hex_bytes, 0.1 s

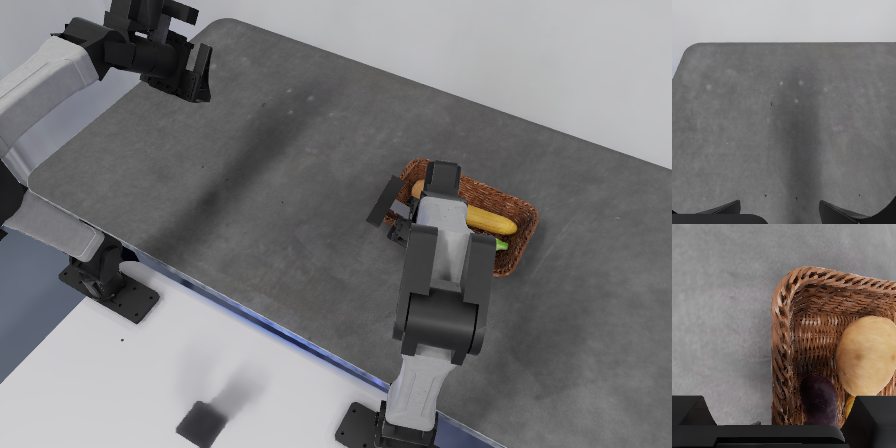R 194 846 564, -4 88 47, 51 -39 77, 39. L -275 653 784, 35 67 65, 87 2 -49, 74. Camera 895, 0 81 59, 100 0 0

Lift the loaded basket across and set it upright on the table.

7FF7FD808800800800763800800800800800800000
